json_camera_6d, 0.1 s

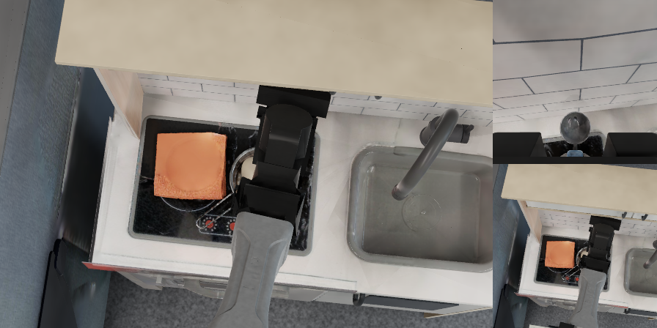R 57 -37 1175, 16 -54 83, 98 22 -5, 15. Camera 1217, 0 -22 -98
{"arm": {"position": [0.057, -0.037, 1.175], "rotation": [0.154, -0.815, -0.558, 0.975, 0.216, -0.047], "gripper": 0.015}}

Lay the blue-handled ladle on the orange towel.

{"arm": {"position": [0.025, -0.019, 1.181], "rotation": [0.191, -0.824, -0.534, 0.964, 0.260, -0.057], "gripper": 0.000}}
